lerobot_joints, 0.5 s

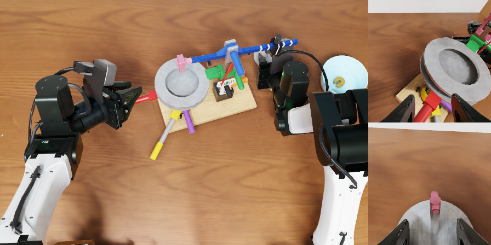R joints 7 132 56 54 -4 -1, 537 -186 20, 91 16 -38, 17 -99 0, 38. L joints 2 77 38 8 45 -2, 359 149 189, 64 -67 -37, -56 -74 36, 31. Camera 35 35 898, 33 1 -94, 1 -100 0
{"right_j1.pos": 7.1, "right_j2.pos": 132.5, "right_j3.pos": 56.4, "right_j4.pos": 54.0, "right_j5.pos": -3.9, "right_j6.pos": -1.4, "right_grip.pos": 41, "left_j1.pos": 2.0, "left_j2.pos": 77.3, "left_j3.pos": 37.5, "left_j4.pos": 7.9, "left_j5.pos": 44.9, "left_j6.pos": -1.9, "left_grip.pos": 33}

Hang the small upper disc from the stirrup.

{"right_j1.pos": 7.2, "right_j2.pos": 132.6, "right_j3.pos": 56.9, "right_j4.pos": 53.5, "right_j5.pos": -3.1, "right_j6.pos": -1.0, "right_grip.pos": 41, "left_j1.pos": 2.0, "left_j2.pos": 77.2, "left_j3.pos": 37.5, "left_j4.pos": 7.9, "left_j5.pos": 45.1, "left_j6.pos": -1.9, "left_grip.pos": 32}
